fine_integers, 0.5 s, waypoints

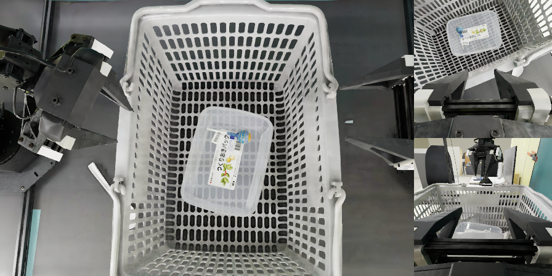R -4 -187 312, -1 100 9, 100 1 2, 66. L -25 143 310, -14 -50 -85, -92 38 -7, 44. Camera -163 -14 793, 24 6 -97, 3 -100 -5
-374,-18733,31179,-11257,-11577,-12598,6561,-2497,14285,31028,14740,-22487,4984,4430

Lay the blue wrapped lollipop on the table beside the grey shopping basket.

-377,-18725,31167,-11258,-11592,-12599,6560,-132,-251,23333,16307,-21274,4918,4468
